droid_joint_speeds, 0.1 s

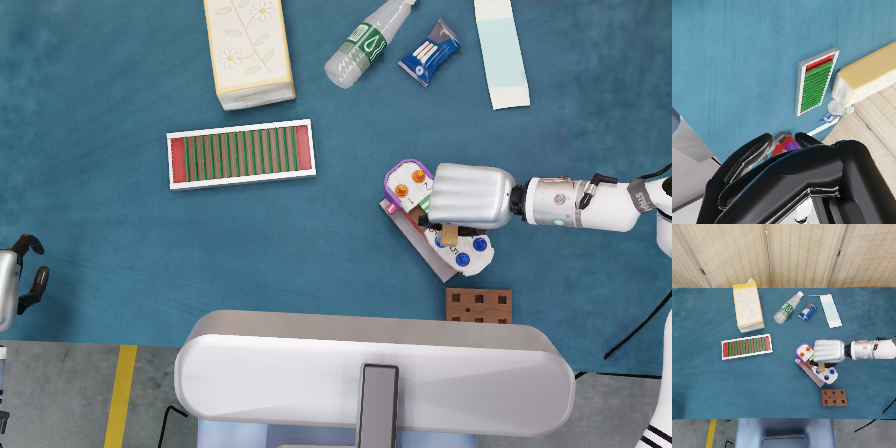R joints 67 -68 -8 -52 -138 72 50, 385 -157 181, -48 8 -87, 18 98 -1, 21, tips -22 103 110, -42 122 137, -43 79 92, -54 79 74, -68 84 61. L joints -11 -69 8 -91 79 95 7, 320 420 187, 42 -61 -67, 88 9 47, 17, tips 29 97 114, 53 115 133, 49 78 87, 63 78 74, 72 83 55. Camera 209 1 1117, 19 1 -98, 3 -100 0

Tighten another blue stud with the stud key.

[0.00, 0.01, 0.00, 0.00, 0.00, 0.00, -0.01, 1.00, 0.000, 0.000, 0.000, 0.000, 0.000, 0.000, 0.000, 0.000, 0.000, 0.000, 0.000, 0.000, 0.000, 0.000, 0.000, 0.00, 0.00, 0.00, 0.00, 0.00, 0.00, 0.00, 0.82, 0.000, 0.000, 0.000, 0.000, 0.000, 0.000, 0.000, 0.000, 0.000, 0.000, 0.000, 0.000, 0.000, 0.000, 0.000]
